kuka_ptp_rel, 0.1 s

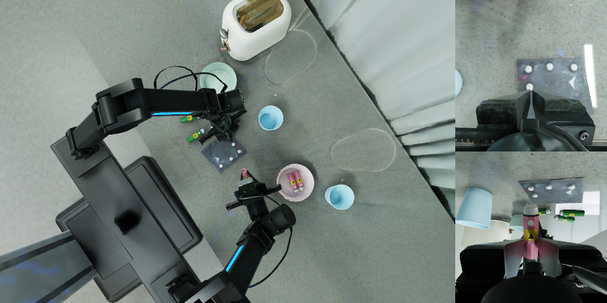R joints 3 107 44 6 -54 -62, 343 -96 122, 26 83 -50, -97 23 -13, 17. L joints -20 127 78 -28 29 -113, 373 27 53, -2 -51 -86, -100 0 3, 3. Camera 304 -56 1131, 4 5 -100, 82 -58 0

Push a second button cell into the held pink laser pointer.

R: PTP_REL {A1 0.01, A2 0.04, A3 -0.07, A4 0.02, A5 -0.02, A6 -0.03}
R: GRIP(0.0)
L: PTP_REL {A1 0.13, A2 0.16, A3 -0.20, A4 0.25, A5 0.03, A6 0.14}
L: GRIP(3.9)
